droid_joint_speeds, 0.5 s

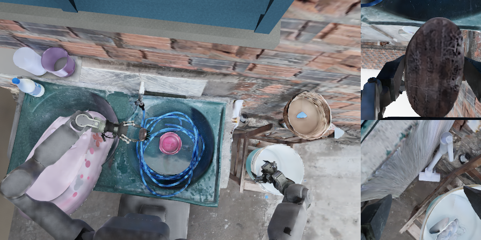R joints -74 -41 -10 80 84 12 -56, 397 -578 101, 32 29 -90, 75 -66 5, 88. L joints 124 46 -73 -85 92 12 -62, 489 52 176, -8 -90 -42, 100 -7 -5, 63. Camera 418 -153 1349, 14 1 -99, 12 -99 0

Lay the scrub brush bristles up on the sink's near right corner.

[0.24, 0.04, 0.01, 0.09, 0.11, 0.07, -0.26, 0.00, 0.32, 0.11, -0.17, -0.07, -0.18, 0.36, 0.14, 0.75]
